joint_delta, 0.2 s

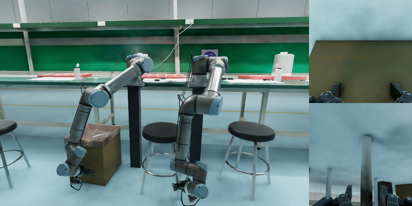R joints -108 32 40 -110 -129 -209, -348 -107 103, 78 41 -47, -49 87 -5, 52. L joints 225 28 38 -109 -121 155, -297 565 118, 81 -9 -58, 11 99 -1, 88. Camera -1438 -62 949, 97 10 -24, 11 -99 0

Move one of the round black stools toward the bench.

R499495508497499500459
